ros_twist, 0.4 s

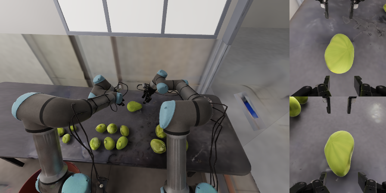R 680 35 106, -10 46 -88, 97 22 1, 64. L 635 211 110, 10 -45 -89, -97 -23 0, 50. Camera -102 -17 949, 70 4 -71, 6 -100 1

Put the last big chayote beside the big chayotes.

right_twist: {linear: {x: 0.003, y: -0.007, z: -0.073}, angular: {x: -0.02, y: 0.02, z: 0.00}}
right_gripper: {position: 0.064}
left_twist: {linear: {x: -0.007, y: 0.009, z: -0.076}, angular: {x: 0.00, y: 0.00, z: 0.00}}
left_gripper: {position: 0.050}
